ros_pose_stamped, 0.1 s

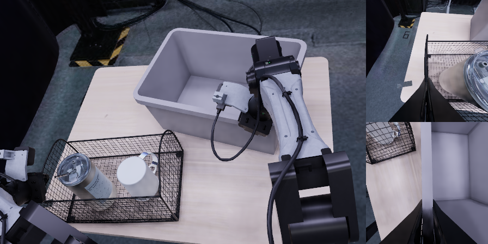R 346 -88 167, 18 41 -89, 97 -23 9, 16. L 186 418 152, 70 8 -71, 12 -99 0, 3. Camera -123 -201 868, 53 31 -79, 17 -95 -25
right_pose: {position: {x: 0.3460, y: -0.0881, z: 0.1673}, orientation: {x: -0.757, y: -0.611, z: -0.204, w: 0.105}}
right_gripper: {position: 0.0164}
left_pose: {position: {x: 0.1859, y: 0.4181, z: 0.1517}, orientation: {x: -0.923, y: -0.055, z: -0.380, w: 0.022}}
left_gripper: {position: 0.0028}

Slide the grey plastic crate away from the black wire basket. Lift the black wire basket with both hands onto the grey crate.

right_pose: {position: {x: 0.3270, y: -0.0758, z: 0.1970}, orientation: {x: -0.829, y: -0.504, z: -0.233, w: 0.070}}
right_gripper: {position: 0.0000}
left_pose: {position: {x: 0.1863, y: 0.4258, z: 0.1605}, orientation: {x: -0.915, y: -0.097, z: -0.391, w: 0.035}}
left_gripper: {position: 0.0000}
